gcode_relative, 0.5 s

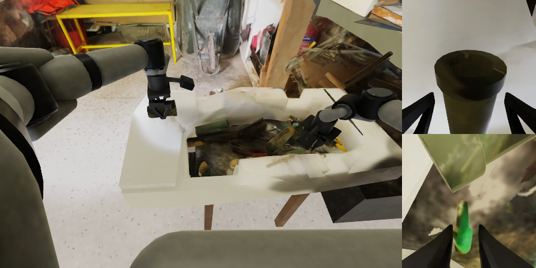R 507 -316 -172, 1 0 -100, 77 64 1, 26. L 589 188 -72, -1 0 -100, -99 -17 1, 75. Base. Camera 64 59 352, 69 0 -72, -1 -100 0

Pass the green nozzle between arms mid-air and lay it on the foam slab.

T1 G91 G1 X-0.5 Y-2.7 Z0.0 A-0.2 B0.0 C-0.1 S9.0
T2 G91 G1 X0.0 Y0.0 Z0.0 A0.0 B0.0 C0.0 S76.1
